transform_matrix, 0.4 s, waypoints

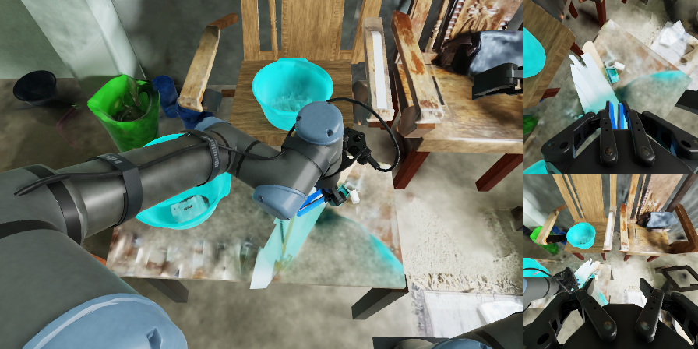R 379 -360 443, 50 2 -87, 1 -100 -1, 87. L 382 -130 108, 10 -16 -98, -85 -53 0, 28. Camera 2 -11 847, 50 3 -86, 2 -100 -3
right matrix: 0.865 0.007 0.501 0.379 -0.001 -1.000 0.016 -0.360 0.501 -0.014 -0.865 0.443; gripper: 0.087
left matrix: 0.521 -0.848 0.099 0.382 -0.833 -0.531 -0.157 -0.130 0.185 0.000 -0.983 0.108; gripper: 0.028

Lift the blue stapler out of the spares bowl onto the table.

left matrix: 0.520 -0.848 0.103 0.299 -0.831 -0.531 -0.165 -0.245 0.195 0.001 -0.981 0.033; gripper: 0.000
